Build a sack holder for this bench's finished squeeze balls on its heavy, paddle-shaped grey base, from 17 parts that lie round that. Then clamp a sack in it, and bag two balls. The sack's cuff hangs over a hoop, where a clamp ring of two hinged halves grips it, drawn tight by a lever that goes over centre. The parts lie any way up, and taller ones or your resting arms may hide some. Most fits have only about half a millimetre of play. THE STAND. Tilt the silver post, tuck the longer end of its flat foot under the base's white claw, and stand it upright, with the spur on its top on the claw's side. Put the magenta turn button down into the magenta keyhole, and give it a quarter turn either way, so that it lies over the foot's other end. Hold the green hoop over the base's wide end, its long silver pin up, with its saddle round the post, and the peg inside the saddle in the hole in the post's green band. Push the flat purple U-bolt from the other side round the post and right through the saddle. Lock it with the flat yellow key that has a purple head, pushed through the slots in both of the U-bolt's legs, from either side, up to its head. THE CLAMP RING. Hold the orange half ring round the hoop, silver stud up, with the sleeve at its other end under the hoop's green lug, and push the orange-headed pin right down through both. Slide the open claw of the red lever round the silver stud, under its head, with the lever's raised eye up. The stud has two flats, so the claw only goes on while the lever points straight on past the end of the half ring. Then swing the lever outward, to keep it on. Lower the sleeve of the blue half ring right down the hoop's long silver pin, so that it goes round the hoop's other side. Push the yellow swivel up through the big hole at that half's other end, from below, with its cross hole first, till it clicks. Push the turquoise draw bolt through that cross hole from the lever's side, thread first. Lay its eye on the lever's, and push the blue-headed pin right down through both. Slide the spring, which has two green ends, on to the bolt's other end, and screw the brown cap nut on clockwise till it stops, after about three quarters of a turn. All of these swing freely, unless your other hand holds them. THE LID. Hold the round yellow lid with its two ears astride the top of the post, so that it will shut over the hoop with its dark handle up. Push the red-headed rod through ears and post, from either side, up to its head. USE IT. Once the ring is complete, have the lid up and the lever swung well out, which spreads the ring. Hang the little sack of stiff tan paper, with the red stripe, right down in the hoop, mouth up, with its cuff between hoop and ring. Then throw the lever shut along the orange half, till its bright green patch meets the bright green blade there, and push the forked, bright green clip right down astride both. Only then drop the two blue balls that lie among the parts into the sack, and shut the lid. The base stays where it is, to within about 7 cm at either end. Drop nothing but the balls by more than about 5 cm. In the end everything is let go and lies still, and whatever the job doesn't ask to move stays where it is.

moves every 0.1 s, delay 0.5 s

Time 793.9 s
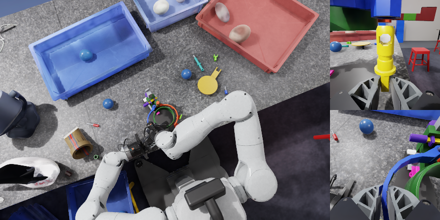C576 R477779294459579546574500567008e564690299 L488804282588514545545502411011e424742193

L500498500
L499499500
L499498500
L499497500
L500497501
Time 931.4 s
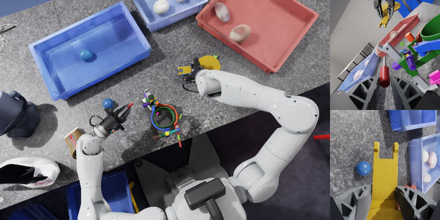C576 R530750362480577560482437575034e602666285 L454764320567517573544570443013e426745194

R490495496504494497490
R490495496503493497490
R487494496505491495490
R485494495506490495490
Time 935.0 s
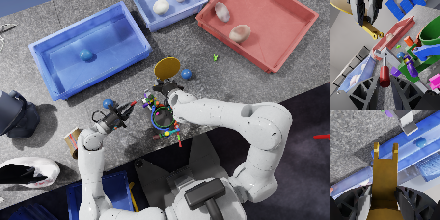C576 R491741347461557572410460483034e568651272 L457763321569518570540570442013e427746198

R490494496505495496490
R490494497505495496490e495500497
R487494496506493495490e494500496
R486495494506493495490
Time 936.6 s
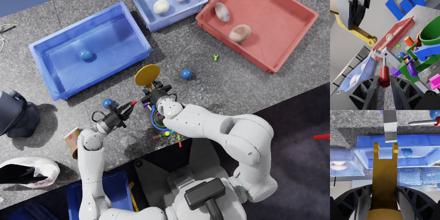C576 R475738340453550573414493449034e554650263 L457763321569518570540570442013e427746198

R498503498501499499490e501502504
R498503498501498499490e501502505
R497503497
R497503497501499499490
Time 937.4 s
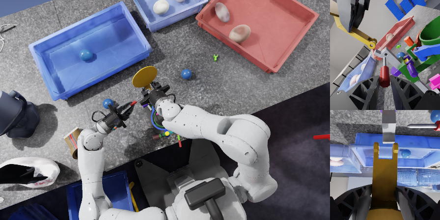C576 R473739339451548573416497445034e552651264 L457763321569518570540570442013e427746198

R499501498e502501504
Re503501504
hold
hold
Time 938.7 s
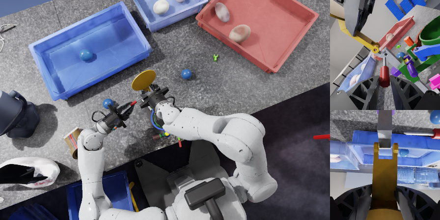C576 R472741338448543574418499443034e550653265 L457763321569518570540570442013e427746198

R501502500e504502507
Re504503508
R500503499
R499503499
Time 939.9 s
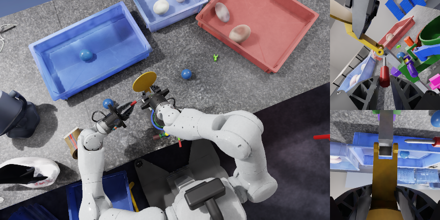C576 R473744337449544574418500443034e550655267 L457763321569518570540570442013e427746198

hold
hold
hold
R500502499
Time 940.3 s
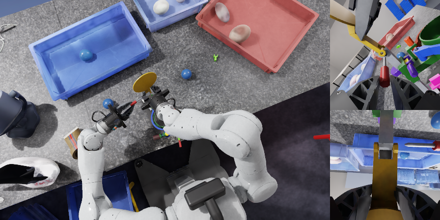C576 R473745337449544574418500443034e550655268 L457763321569518570540570442013e427746198

R500504499
R500505499
R500505499
R500505499
R500505499
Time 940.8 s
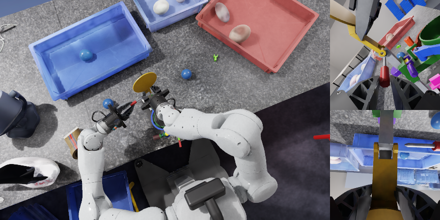C576 R473745337449544574418500443034e550656269 L457763321569518570540570442013e427746198

R500503500
hold
hold
hold
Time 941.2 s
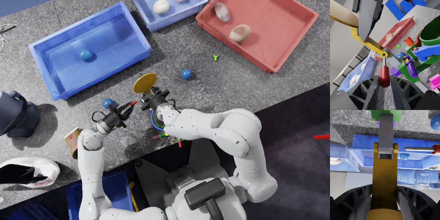C576 R473747337449544574418500443034e549656269 L457763321569518570540570442013e427746198

L500501500504500502490
L500502500508500505490
L500504499509501505490
L501503499509501505490
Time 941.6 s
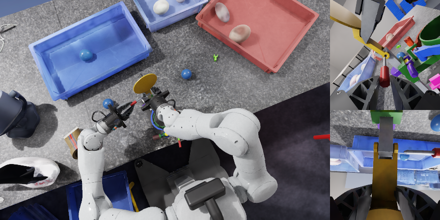C576 R473748336449544574418500443034e549657269 L457763321569518570540570442013e427746198

L500502500505500502490
hold
hold
hold
hold
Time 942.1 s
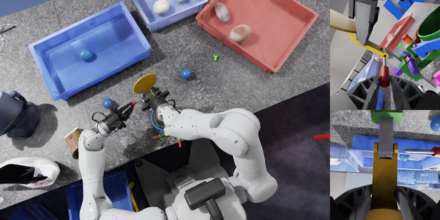C576 R473748336449544574418500443034e549657269 L457764322569515571534581451013e427747197

L501500501
L502500502500499500490
L503500503
L504500502
L504500502500499501490
L502500501
hold
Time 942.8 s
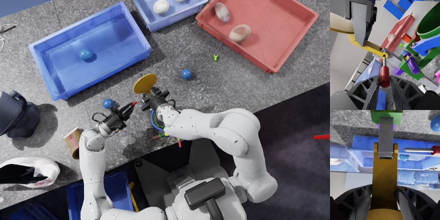C576 R473748336449544574418500443034e549657269 L457764322568513572534581452013e428748197

hold
hold
L500501500
L500502500
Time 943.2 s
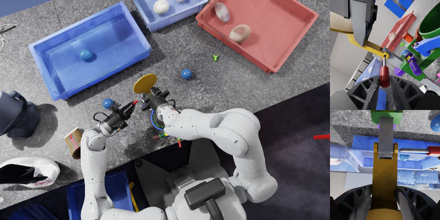C576 R473748336449544574418500443034e549657269 L459764323568514572534581453013e428748197

L501501500
hold
L502500501
L502501501
L502500501
L503500502
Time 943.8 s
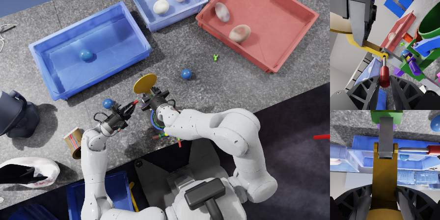C576 R473748336449544574418500443034e549657269 L459764323568514572534581453013e428748197

L503500502
L503500502
L504500502
L505500503
L504500502
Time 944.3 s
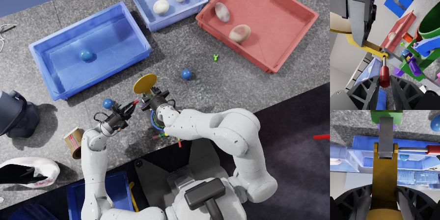C576 R473748336449544574418500443034e549657269 L459764323567514572534581453013e428748197

L503501502
L504501503
L503501502
L503501502
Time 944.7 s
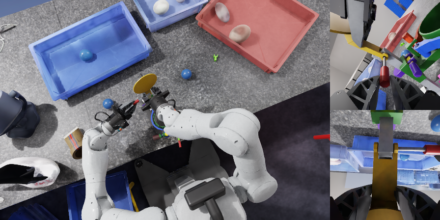C576 R473748337449544574418500443034e549657269 L460764324567514573534581453013e428749198

L504501503
L503501503
L502501501
hold
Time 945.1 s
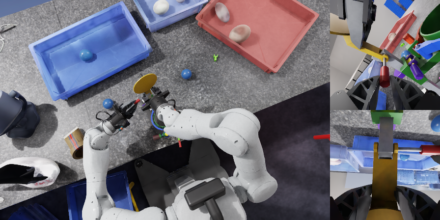C576 R473748337449544574418500443034e549657269 L461764324568514572534581453013e429749198

hold
hold
L503500502
L505500504
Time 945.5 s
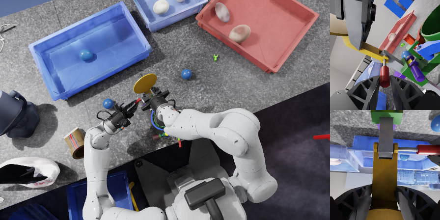C576 R473748336449544574418500443034e549657269 L462764325568514572534581453013e429749199

L504500503
L504500502
L504500503
L504500503
L504500503
L504500503
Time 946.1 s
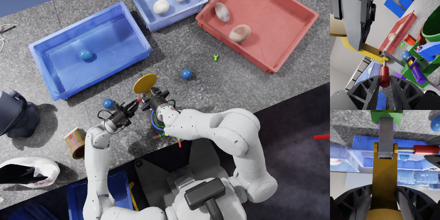C576 R473748336449544574418500443034e549657269 L463764326568514572534581453013e429750200

L504500503
L503500502
L503500502
L504500503
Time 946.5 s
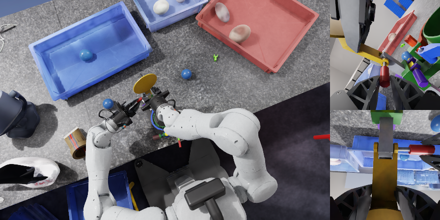C576 R473748336449544574418500443034e549657269 L465764327568514572534581452013e430750200

L504500503499499501490
L503500502
L503499502
L503500502
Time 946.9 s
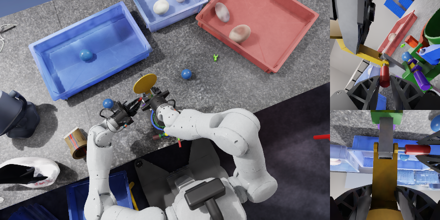C576 R473748336449544574418500443034e549657269 L466764328568514572534581453013e430750201

L503500503
L503500503
L502500502
hold
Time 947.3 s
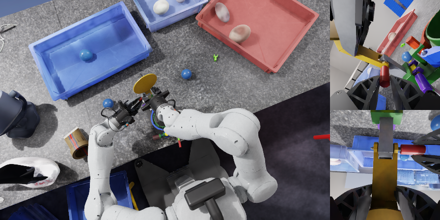C576 R473748336449544574418500443034e549657270 L467764329567515573534581452013e430751202

hold
hold
L501500500500500500514
L500500500500500500511
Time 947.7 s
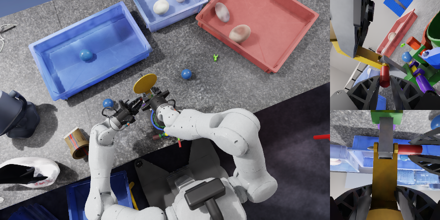C576 R473748337449544574418500443034e549657270 L468764329567515573534581452013e430751202

L500500500500501500508
hold
hold
hold
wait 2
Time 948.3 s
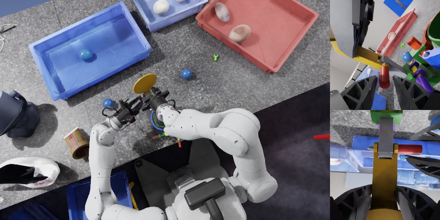C576 R473748336449544574418500443034e549657270 L468764330567515573533581452023e431751202

L497499496
L494499493
L492499492
L493499493
L494498493
L495499494
R500500500499499499490 L496499495
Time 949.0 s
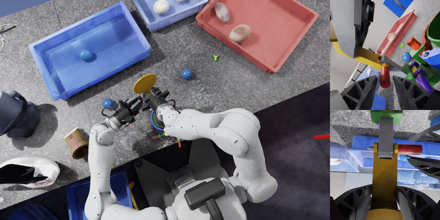C576 R473748336449544574418500443034e549657270 L467764328567515572533581452023e430750202

R500501501 L496499495
R500500501498500499490 L496499495
R499500501 L496500496
L497499496
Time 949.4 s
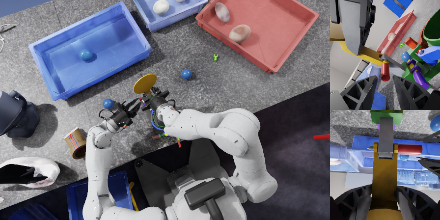C576 R473748336449544574418500443034e549657270 L465763326567515572533581452023e429749199

R499500500498500499490 L497499496
Re505500504 L497499497
R499500501498500499490e505500504 L497500497
L497499497
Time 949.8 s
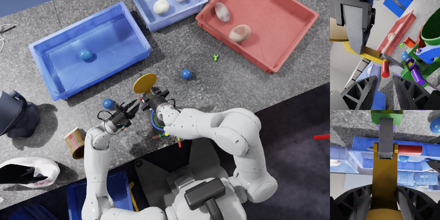C576 R473748337449546573418500443034e550656270 L463763324567515572533581452023e428748198

R499500501498500499490 L497499496
L497499496
R499500500499500499490 L498500497
R498501501496500497490
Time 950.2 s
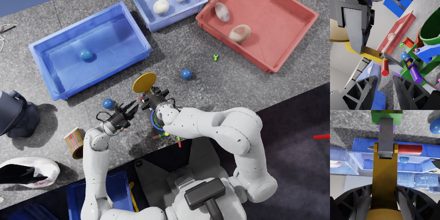C576 R473748337450548572418500443034e551656270 L462763323567515572533581452023e428748196

R497501503494500496490
R498500503494500496490
R499500502497500498490
hold
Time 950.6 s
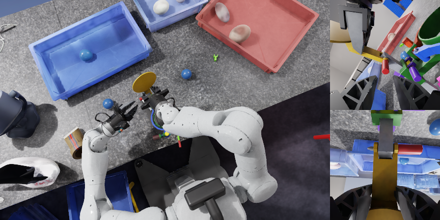C576 R473748337450549571418500443034e551656271 L461762322567515572533581452023e427747196

hold
hold
R500500500500500500514
R500500500500500500511
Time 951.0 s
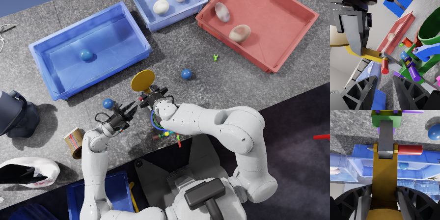C576 R472749338453556568418500443034e552656271 L461762322567515572533581452023e427747195

R500500500500500500508
hold
hold
hold
hold
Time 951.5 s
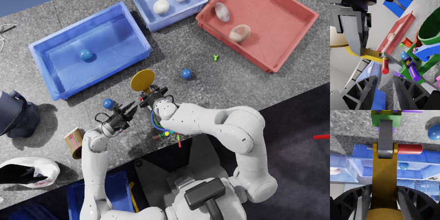C576 R472749338453556568418500443044e552656271 L461762321567515572533581452023e427747195

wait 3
R503497496 L498501498500498502509
R506494492 L496502496500497503509
R507491489 L495503494500498504505
R507490489 L495504494500498505500
R506490490 L494503495500497505500
R506490490 L495503495500497505500
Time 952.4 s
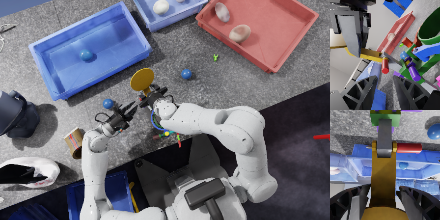C576 R472749338453556568418500443044e553656271 L461762321567516573533581452025e427747195

R507490490 L496503495500498505500
R505492492 L497503496500498503500
R508495493497499502500 L494504495500497504500
R511497492495499505500 L492505492499496507500
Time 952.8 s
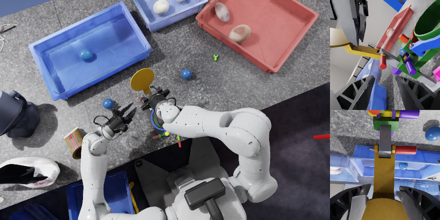C576 R475746334453556568418500443044e555653268 L459763319563519575530583453031e426746191

R514498493494499505500 L492505491499496508500
R513499493494499505500 L493504491500496508500
R510498495496500504500 L495504493500497506500
R510500496496499505500 L494504492500497506500
